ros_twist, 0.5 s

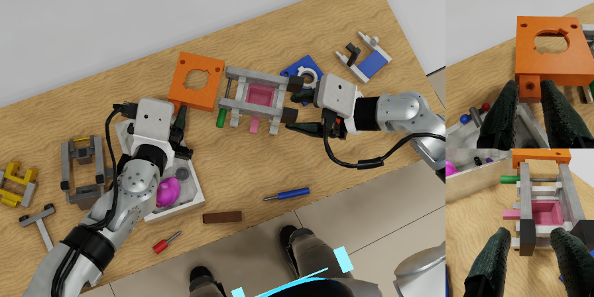R 302 -136 123, 49 72 -49, 83 -56 0, 36. L 380 41 116, 70 -50 -51, -58 -81 0, 18. Camera 85 78 951, 24 -10 -97, -38 -92 0

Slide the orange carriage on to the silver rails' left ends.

right_twist: {linear: {x: 0.000, y: 0.000, z: -0.001}, angular: {x: 0.00, y: 0.00, z: 0.00}}
right_gripper: {position: 0.032}
left_twist: {linear: {x: 0.000, y: 0.000, z: 0.000}, angular: {x: 0.00, y: 0.00, z: 0.00}}
left_gripper: {position: 0.000}
